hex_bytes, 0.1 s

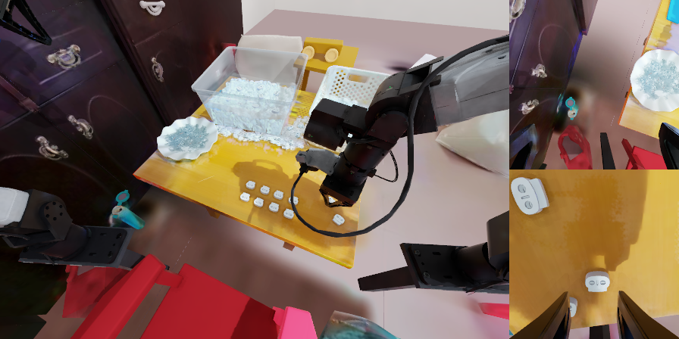R 173 386 201, -2 100 -1, 57 2 82, 40. L -429 113 384, 2 89 45, 100 1 -6, 98. Camera 425, -2 81 59, 100 2 0

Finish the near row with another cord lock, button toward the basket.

800819839800800800960800800800800800800000
